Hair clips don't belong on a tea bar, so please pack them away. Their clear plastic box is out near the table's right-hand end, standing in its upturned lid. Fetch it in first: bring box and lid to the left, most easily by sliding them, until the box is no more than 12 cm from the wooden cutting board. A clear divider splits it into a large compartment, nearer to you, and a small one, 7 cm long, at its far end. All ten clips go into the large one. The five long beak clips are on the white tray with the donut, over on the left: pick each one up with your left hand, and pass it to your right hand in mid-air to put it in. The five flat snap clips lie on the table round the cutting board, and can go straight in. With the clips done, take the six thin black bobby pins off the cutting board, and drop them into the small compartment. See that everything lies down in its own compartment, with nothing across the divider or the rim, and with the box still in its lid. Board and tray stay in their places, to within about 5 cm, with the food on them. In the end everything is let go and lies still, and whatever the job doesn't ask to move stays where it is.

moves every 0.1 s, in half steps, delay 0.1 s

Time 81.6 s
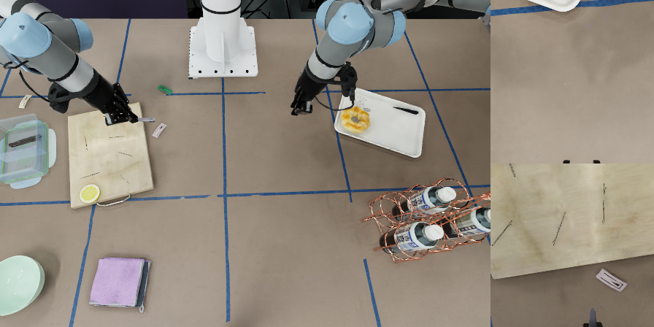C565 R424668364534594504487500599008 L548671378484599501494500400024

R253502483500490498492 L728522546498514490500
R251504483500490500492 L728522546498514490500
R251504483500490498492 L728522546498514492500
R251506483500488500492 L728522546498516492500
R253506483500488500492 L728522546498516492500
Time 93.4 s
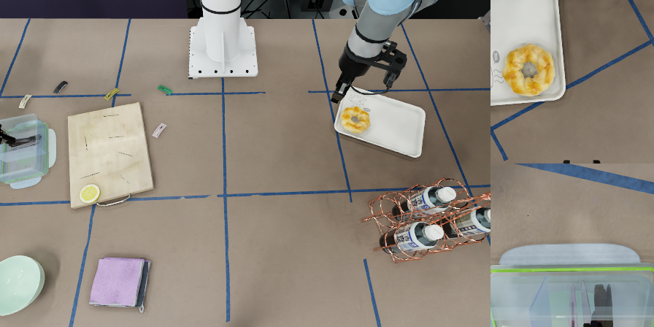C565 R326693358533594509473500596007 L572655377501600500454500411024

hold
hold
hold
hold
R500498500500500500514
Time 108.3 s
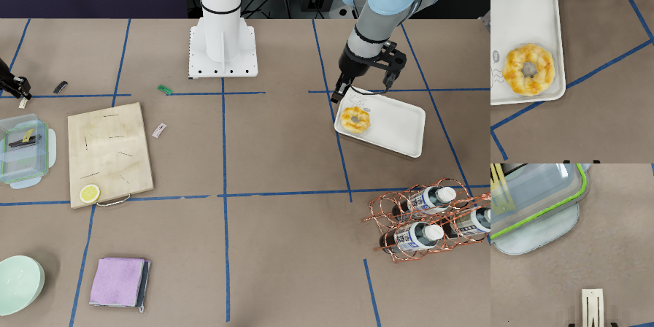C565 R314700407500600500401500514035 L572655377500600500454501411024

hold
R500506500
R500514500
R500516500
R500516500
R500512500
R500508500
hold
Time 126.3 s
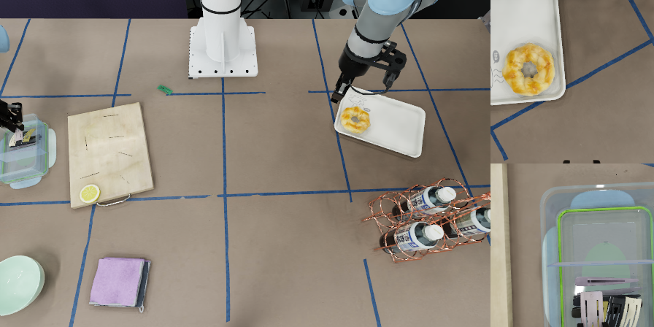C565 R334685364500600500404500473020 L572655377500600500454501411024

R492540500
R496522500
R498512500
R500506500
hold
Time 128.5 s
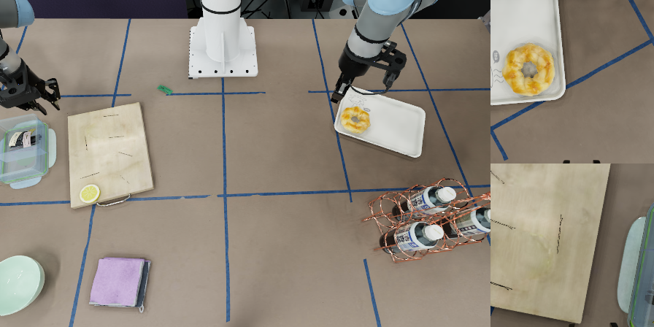C565 R361680381499600500413500451035 L572655377500600500454501411024

R707532623500452498500
R709534623500452498500
R709534623500452498500
R709534623500452500500
R709534623500452500500
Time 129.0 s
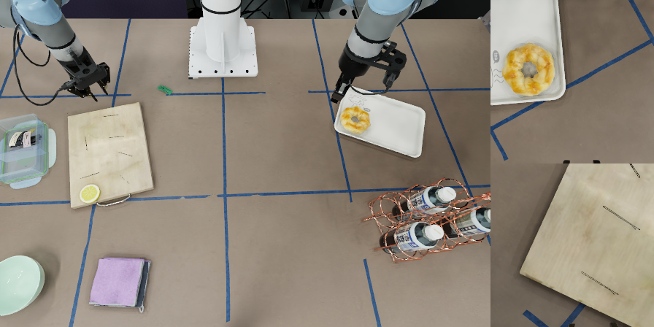C565 R393685399500600500428500431035 L572655377500600500454501411024

R703534621500452500500
R699534619500454500500
R670548602500460500500
R640564586500466500500
R595570560500478500500
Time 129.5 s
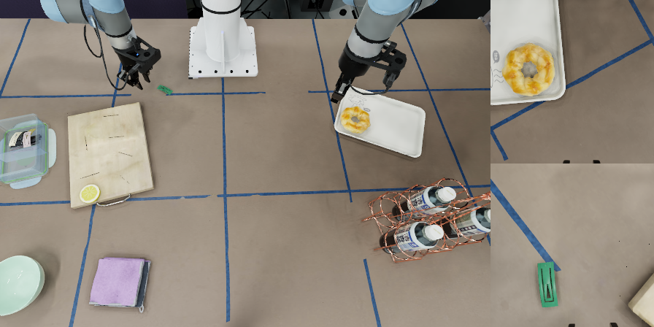C565 R422690416500600500446500416035 L572655377500600500454501411024

R560572539500486500500
R533554521500492500500
R518536511
R508520504
R504510502
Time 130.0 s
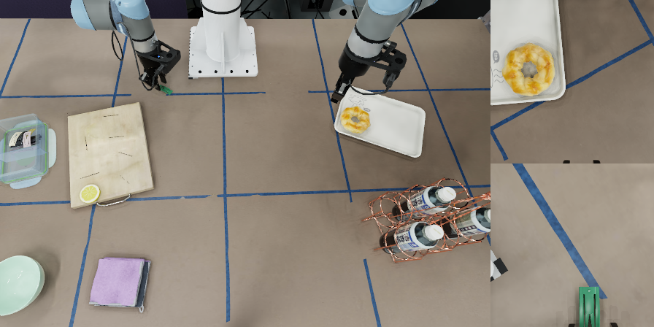C565 R432699422500600500453500412035 L572655377500600500454501411024

R502506502
hold
hold
hold
hold
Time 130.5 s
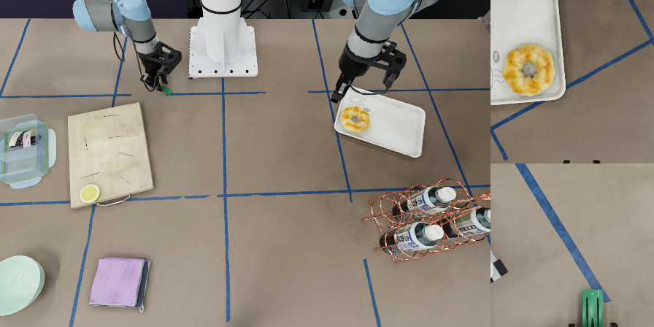C565 R432700422500600500453500412035 L572655377500600500454501411024

hold
R500504500500504500500
R500512500500506500500
R500514500500506500500
R500516500
R500512500
R500508500
hold
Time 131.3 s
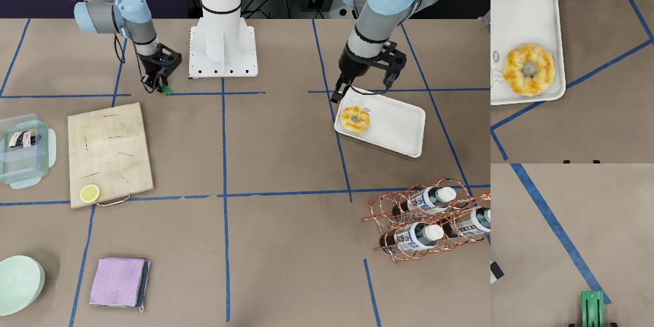C565 R432702422500600500451500413035 L572655377500600500454500411024

hold
hold
hold
R500498498500500500465
R500498498500500500465
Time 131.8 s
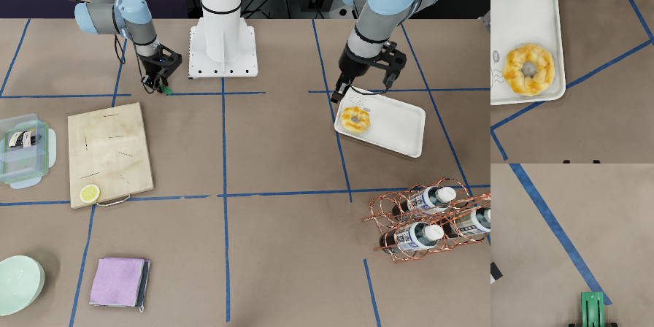C565 R432703422500600500451500413035 L572655377500600500454500411024

R500498498500500500465
hold
R500472498500500500472
R500446498500500500481
R475408485500506500481
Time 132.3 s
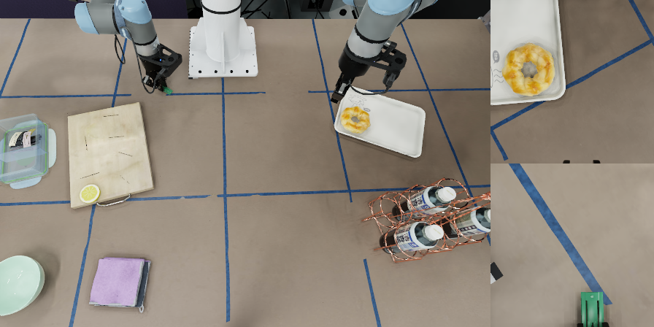C565 R432702422500600500451500413020 L572655377500600500454500411024

R449380472500510500481
R398392445500520500490
R357412424500530500490
R326438406500536500490
R308456395500540500490
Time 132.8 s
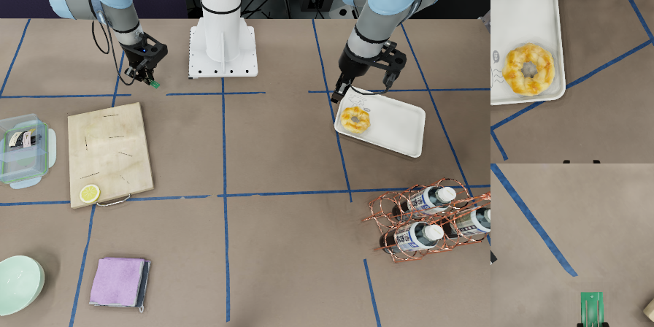C565 R422688416500600500445500417020 L572655377500600500454500411024

R299466389500542500490
R293470387500544500490
R291472387500544500490
R287474386500546500490
R287474386500546500490
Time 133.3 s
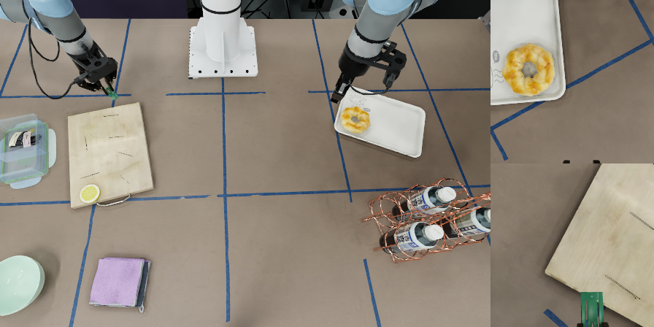C565 R393682399500600500428500430020 L572655377500600500454500411024

R287476386500546500490
R287476386500544500490
R287478386500544500490
R285482388500544500490
R285484388500544500490
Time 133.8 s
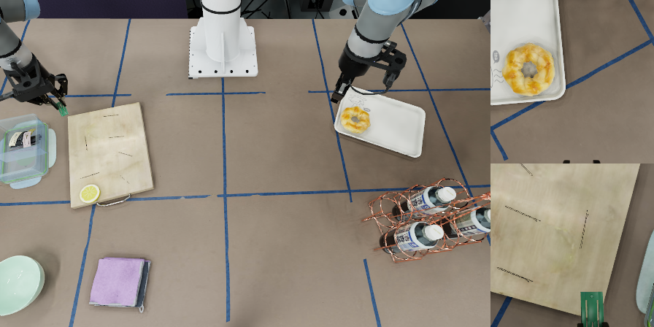C565 R361679381500600500414500449020 L572655377500600500454500411024

R296500395500544500490
R310514400500542498490
R355548424500532498490
R394578443500522498490
R435586465500512500490
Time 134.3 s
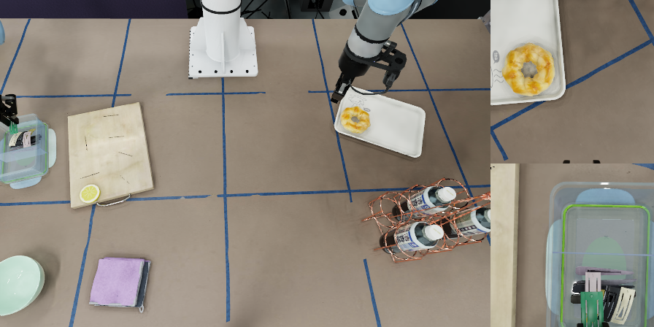C565 R332680366500600500405500469020 L572655377500600500454500411024

R463584480500506500490
R480562491
R492542498
R496524500
R498512500
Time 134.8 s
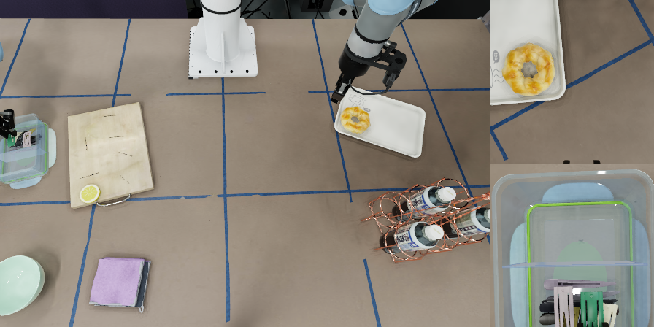C565 R326690363500600500404500472020 L572655377500600500454500411024

R500506500
hold
hold
hold
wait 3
R500500500500500500515
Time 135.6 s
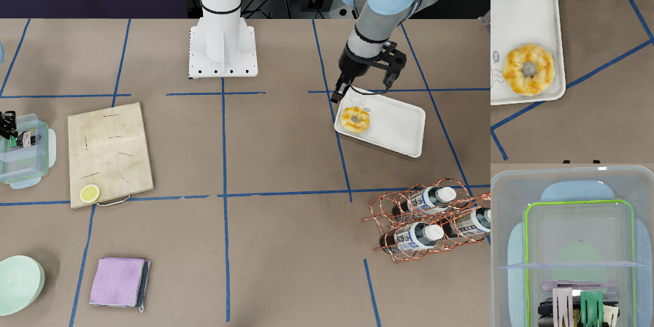C565 R326692363500600500404500472020 L572655377500600500454501411024

R500500500500500500515
R500472500500500500515
R500444500500500500515
R530414501500484500500
R558394505500468500487
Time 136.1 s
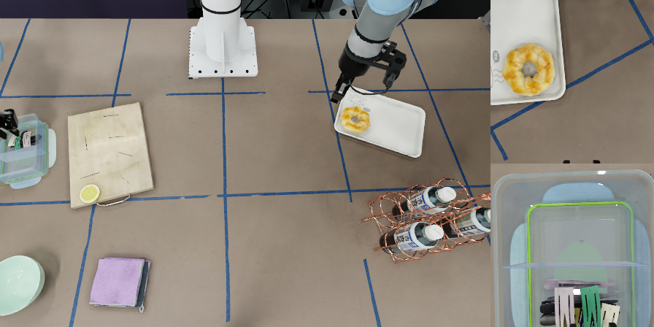C565 R326689363500600500404500472034 L572655377500600500454501411024

R616416507500434500486
R664442511500408500486
R702476513500386500486
R728502514500372500491
R738524517500366500500
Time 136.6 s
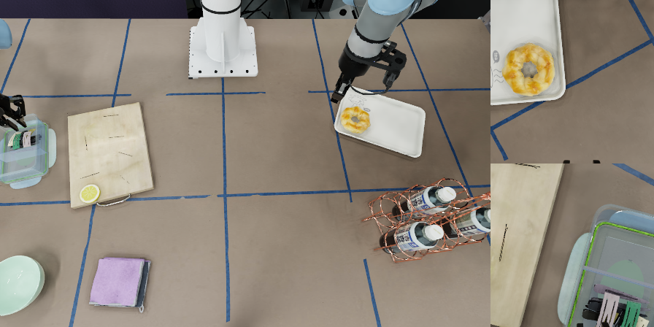C565 R344678363500600500420500440020 L572655377500600500454501411024

R743538517500364498500
R739548519500366498500
R737554519500368498500
R704566515500386500500
R672580514500404500500
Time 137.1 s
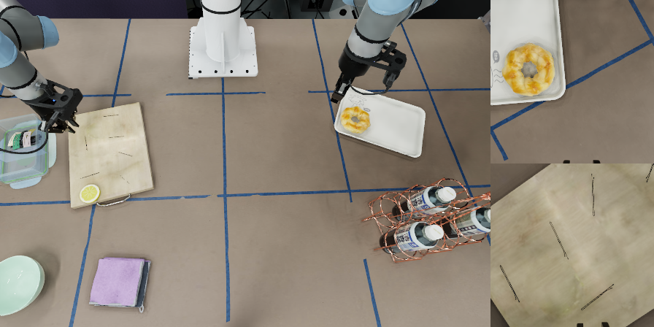C565 R380684365500600500477500403020 L572655377500600500454501411024

R618582511500434500500
R574580507500460500500
R542560504500478500500
R520540503500490500500
R510522500
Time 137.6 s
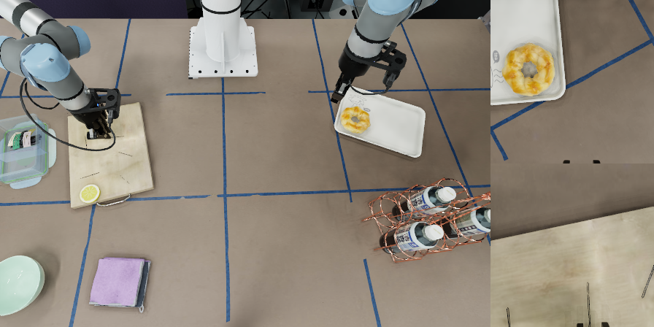C565 R397695367500600500510500401020 L572655377500600500454501411024

R504512500
R502506500
hold
hold
hold
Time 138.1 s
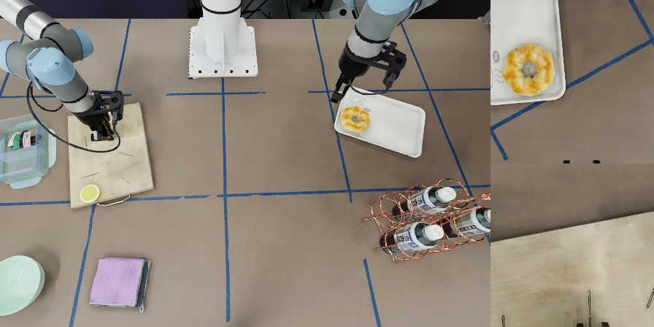C565 R398697367500600500512500401020 L572655377500600500454501411024

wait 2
R500500500
R500502502500498500500
R500504502
R500504502
R498504502
R498504500
R498504500
R498504500
R498504500
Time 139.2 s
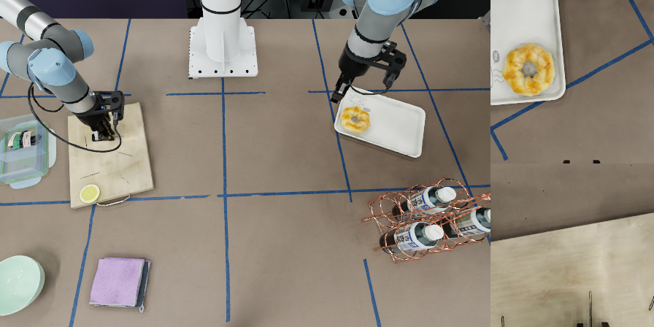C565 R398698367500600500513500401020 L572655377500600500454501411024

hold
R500504500
hold
hold
R502502500
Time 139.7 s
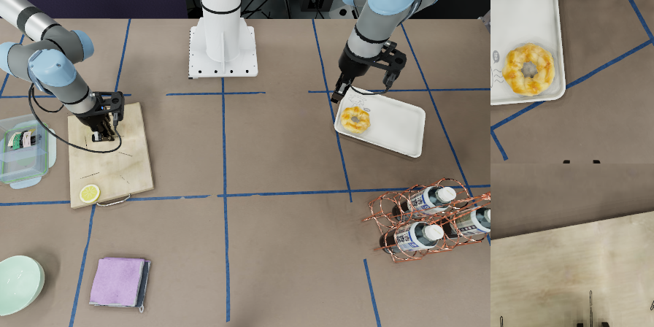C565 R398699367500600500513500401020 L572655377500600500454501411024

R502502500
hold
R502502500
R502502500
R500500500
hold
R498498500
R498496500
R498494502
R498492502
R498492502
R498494500
R498496500
R498496500
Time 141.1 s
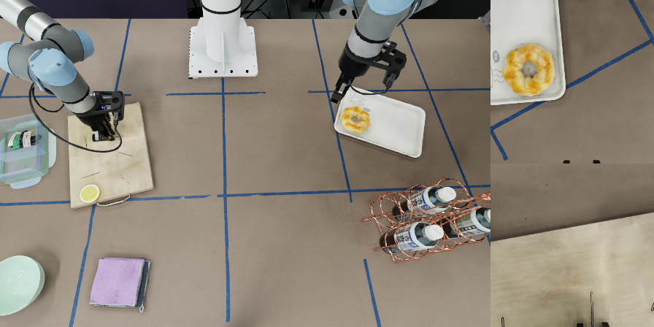C565 R398698367500600500513500401020 L572655377500600500454501411024

hold
R498500498
R498504496
R498506496
R498506496
R500506498
R502504498
hold
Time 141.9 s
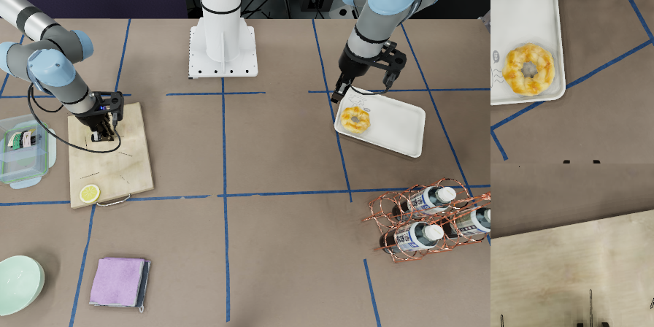C565 R398699367500600500513500401020 L572655377500600500454501411024

hold
R502502500500500500480
R500500500500500500480
R500500502500500500480
hold
R500500502500500500487
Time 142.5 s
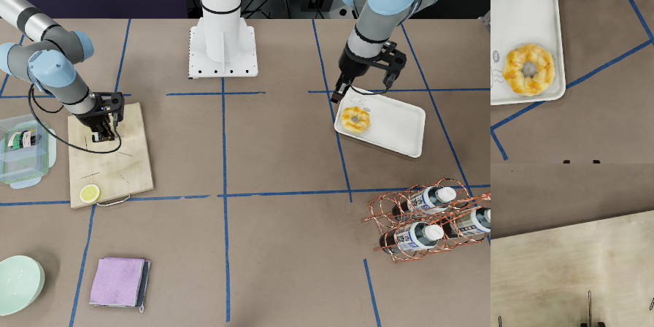C565 R398699367500600500513500401007 L572655377500600500454501411024

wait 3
R498476500
R498450500
R467418485500498500500
R435394469500496500500
R388400449500492500500
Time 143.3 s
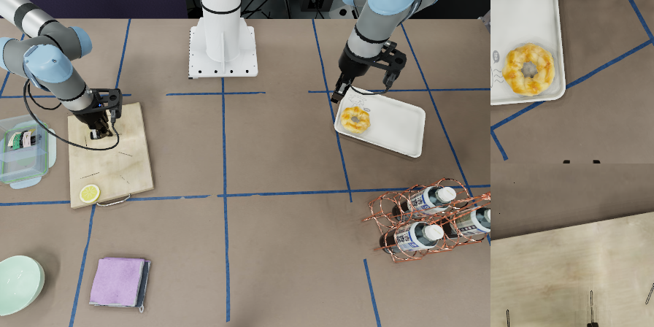C565 R397694367500600500513500401001 L572655377500600500454501411024

R351412433500490500500
R323428420500488500500
R306440413500488500500
R296452411500486500500
R290460409498486500500
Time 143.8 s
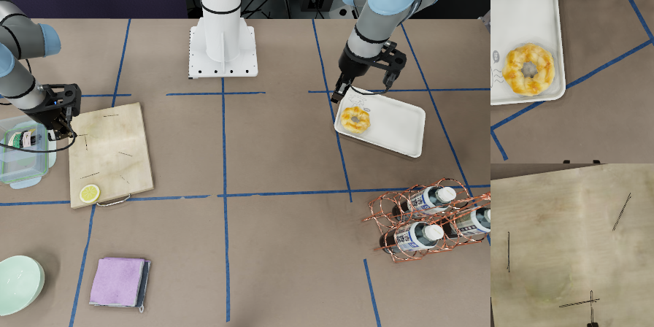C565 R375681357500600500518500402001 L572655377500600500454501411024

R292470409498486500500
R292478411498486500500
R317512422500488500500
R343542433500490500500
R390576453500494500500
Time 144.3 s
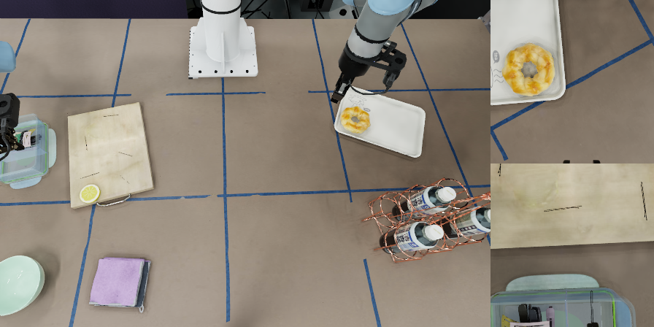C565 R345678344500600500526500403001 L572655377500600500454501411024

R429598469
R461598480
R480590489
R492564494
R496540496
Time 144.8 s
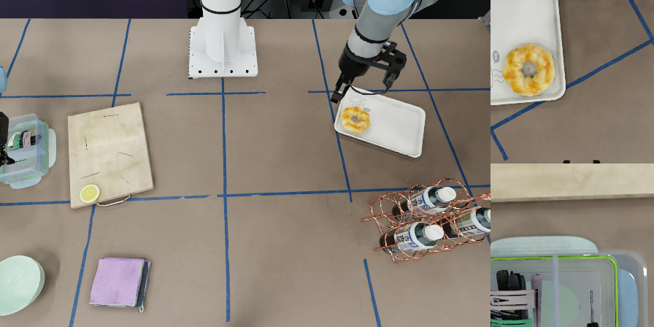C565 R334691339500600500528500404001 L572655377500600500454501411024

R498522498
R500510498
R500506498
hold
hold
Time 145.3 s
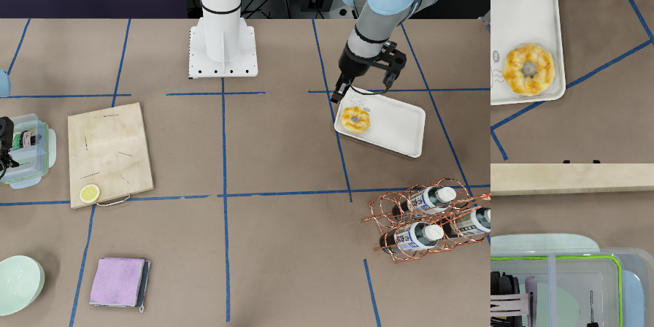C565 R334695339500600500528500404001 L572655377500600500454501411024

hold
hold
hold
R500498500500500500514
R500498500500500500512
R500472500500500500512
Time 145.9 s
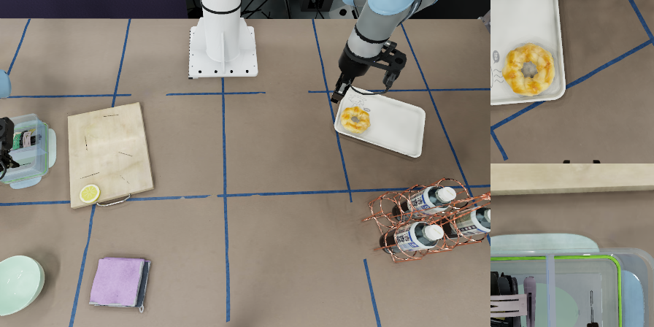C565 R334695339500600500527500404001 L572655377500600500454501411024

R500448500500500500512
R508410504500500500514
R516382511500500500506
R539392524500532500508
R560410537500566500508
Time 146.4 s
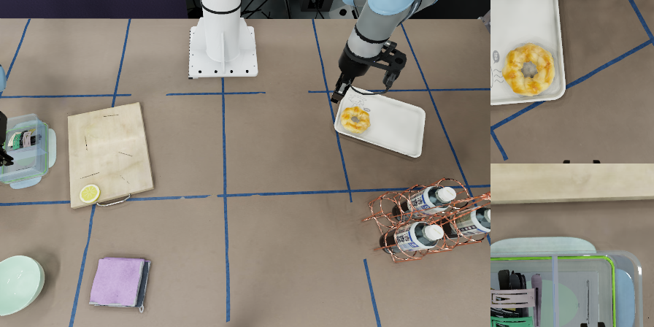C565 R335686339500600500527500404014 L572655377500600500454501411024

R586442552500596500505
R605468563500616500500
R619492569500626500500
R625506572500630500500
R631522576500632500500
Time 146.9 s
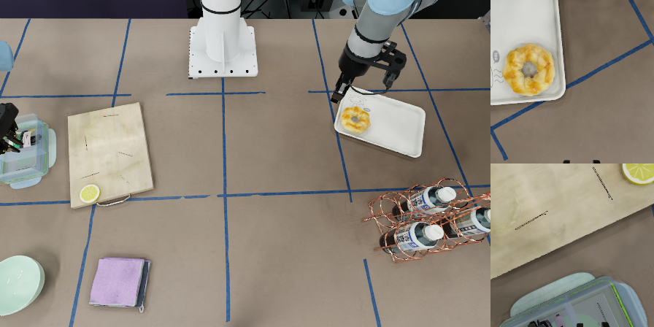C565 R348677346500600500480500402020 L572655377500600500454501411024

R635536578500630500500
R635552578500630500500
R635566578498632500500
R615582567498612500500
R598592556498594498500
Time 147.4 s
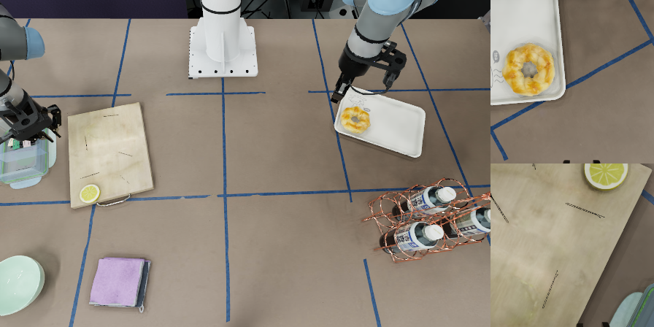C565 R367683357499600500423500437020 L572655377500600500454501411024

R568590539500564498500
R543584526500538498500
R523562515500520500500
R512540509500510500500
R506524504
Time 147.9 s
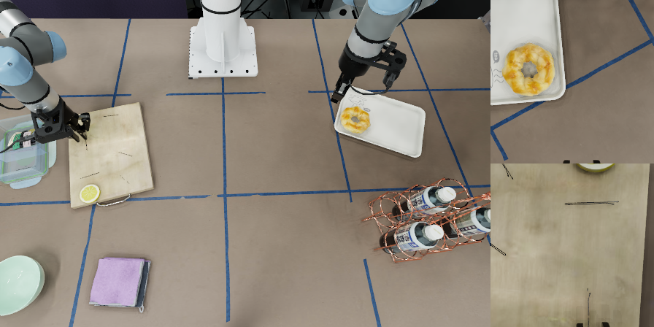C565 R377695363500600500406500465020 L572655377500600500454501411024

R504512502
R502506500
R502504500
hold
hold
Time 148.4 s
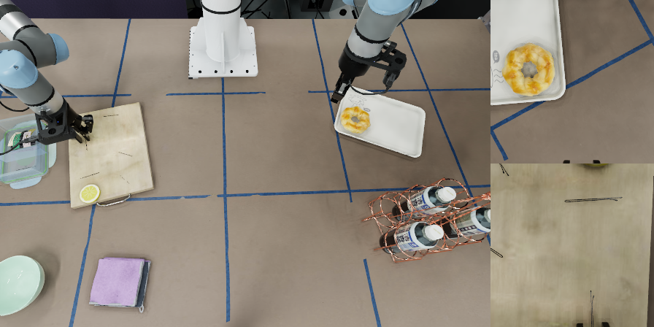C565 R378697363500600500406500466020 L572655377500600500454501411024

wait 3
R500474496
R500450492
R505444474500466500500
R508448456500434500500
R513462437500404500500
R517474423500382500500
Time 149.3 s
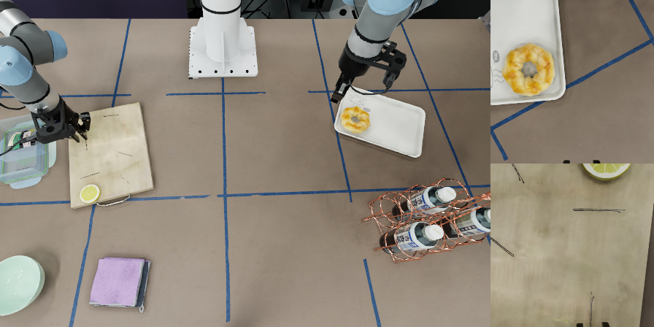C565 R379692361500600500410500456020 L572655377500600500454501411024

R518484415500372500500
R518490409500366500500
R520492407500364500500
R520492405500364500500
R520496409500364500500
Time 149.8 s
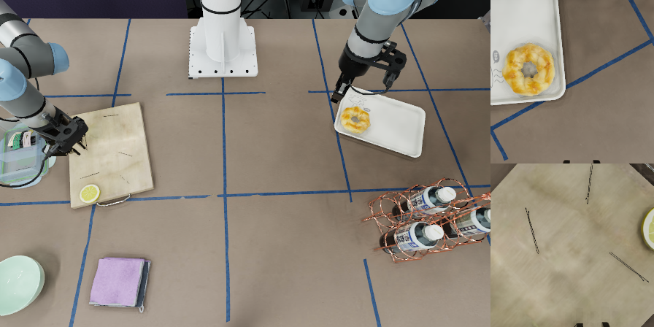C565 R382690349500600500457500410020 L572655377500600500454501411024

R518500413500364500500
R516516421500380500500
R515532427500396500500
R510546446500428500500
R508554462500454500500
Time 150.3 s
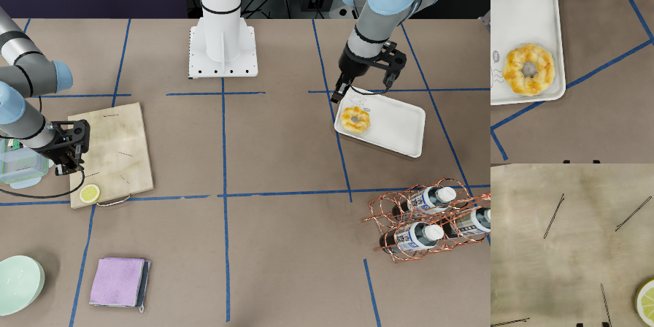C565 R385692336500600500521500402020 L572655377500600500454501411024

R503542478500476500500
R501530488500488500500
R502518496
R500510498
R500504498
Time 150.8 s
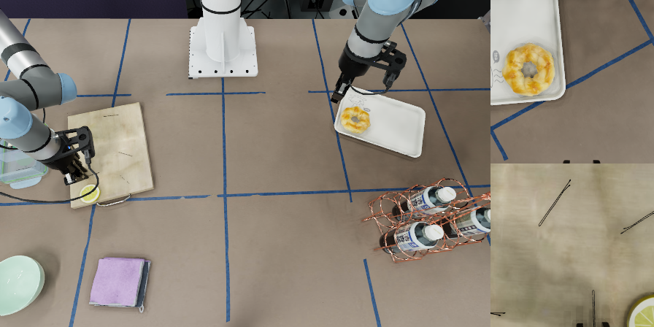C565 R385697333500600500535500407020 L572655377500600500454501411024

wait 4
R500504500
R500508500
R500508500
R502508500
R502506500
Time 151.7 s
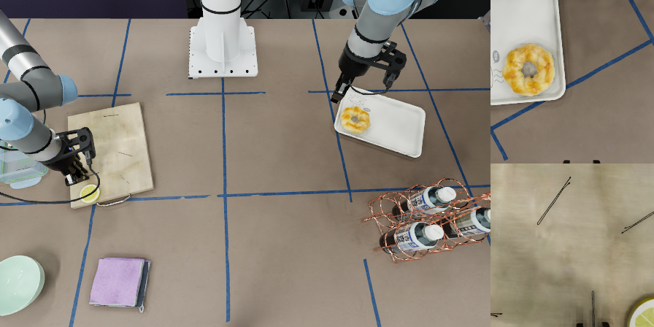C565 R385698332500600500536500407020 L572655377500600500454501411024

R500504500
hold
hold
hold
hold
hold
hold
hold
hold
hold
R500502500
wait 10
R502500500500500500480
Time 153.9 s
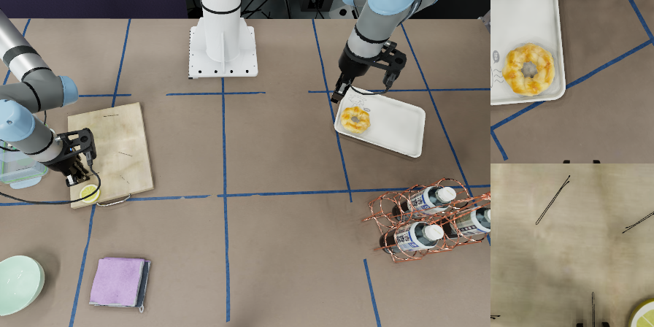C565 R385699332500600500536500407020 L572655377500600500454501411024

R502498500500500500480
R502498500500500500480
hold
R500500502500500500486
hold
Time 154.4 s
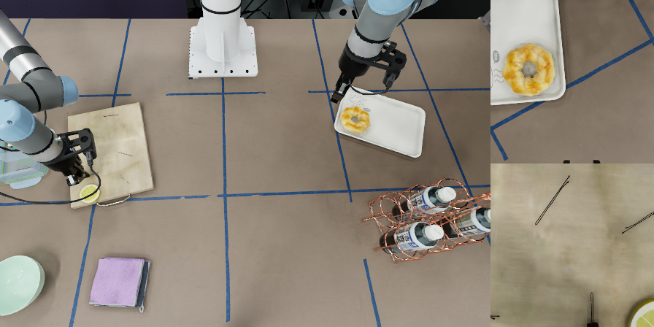C565 R385699332500600500536500407001 L572655377500600500454500411024

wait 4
R500476500
R498452500
R470416503
R442386505500504500499
R393384511
R353392518500508500499
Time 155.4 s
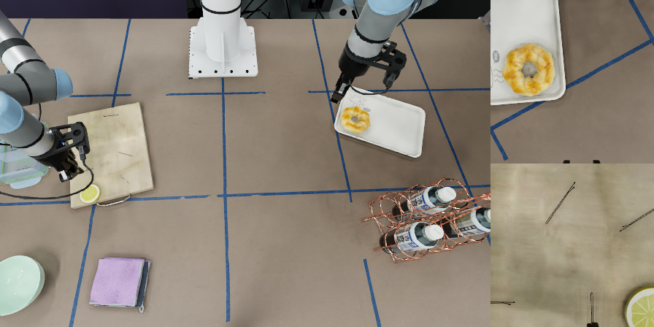C565 R383691333500600500536500407001 L572655377500600500454500411024

R321414524500510500499
R299434527500510500499
R291456529500510500499
R288472531500510500499
R317510526500510500499
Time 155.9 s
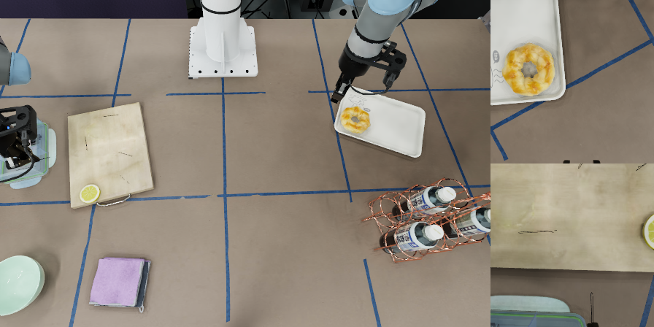C565 R356679336500600500532500405001 L572655377500600500454500411024

R343544523500508500499
R389578517500506500499
R427600511
R458598506
R478590503
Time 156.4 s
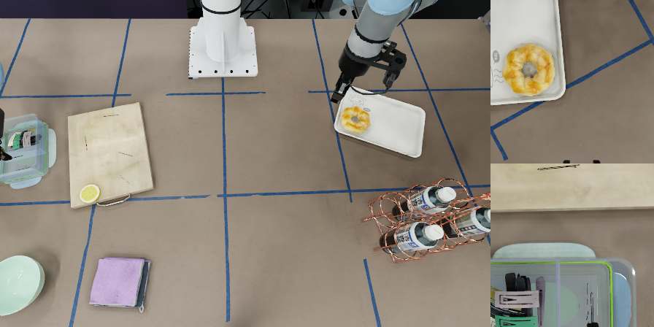C565 R335685339500600500528500404001 L572655377500600500454500411024

R490564502
R496540500
R498522500
R498512500
R498506498
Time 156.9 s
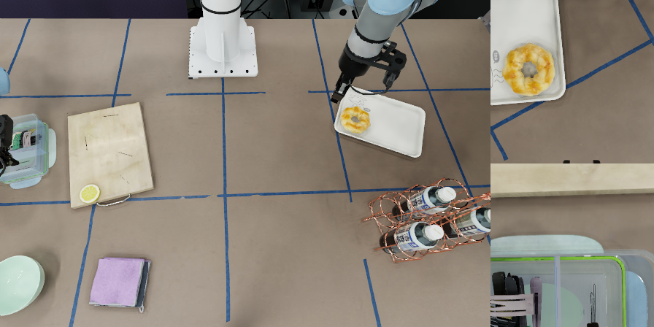C565 R334694340500600500528500404001 L572655377500600500454500411024

hold
hold
hold
hold
hold
R500498500500500500514
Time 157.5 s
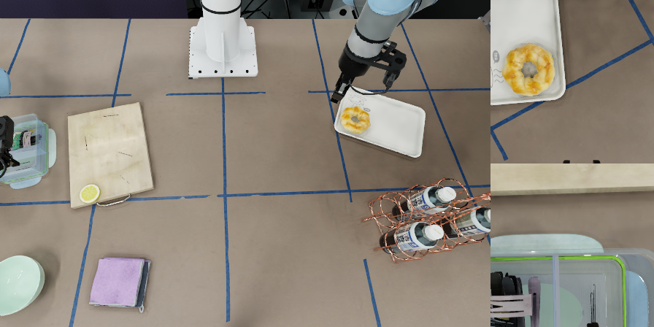C565 R333695340500600500528500404001 L572655377500600500454500411024

R500498502500500500511
R502472500500500500511
R502448500500500500511
R508412504500500500514
R516384511500500500506
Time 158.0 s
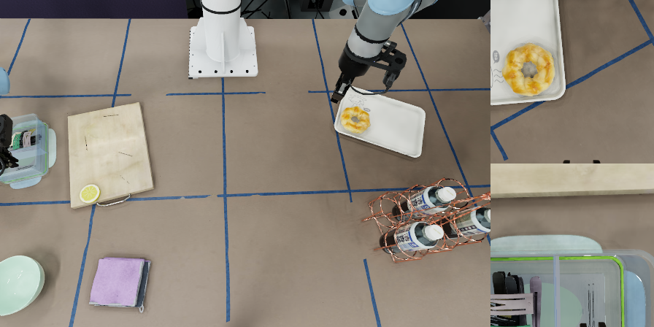C565 R334692340500600500528500404013 L572655377500600500454500411024

R541392524500534500508
R561410535500566500508
R588442550500596500505
R608468559500616500500
R619492567500626500500
